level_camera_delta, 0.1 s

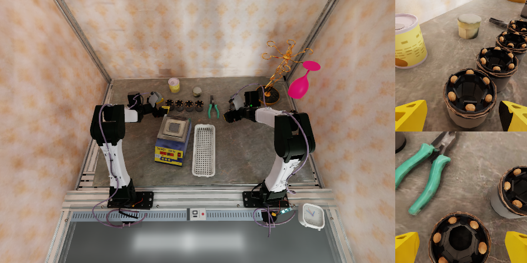R 195 800 567, -37 75 54, 83 2 55, 78. L -188 804 627, 77 34 55, 58 0 -81, 65. Camera 852, 0 87 49, 100 0 0

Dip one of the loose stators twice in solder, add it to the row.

R498501499499499500501 L491480470486500499512
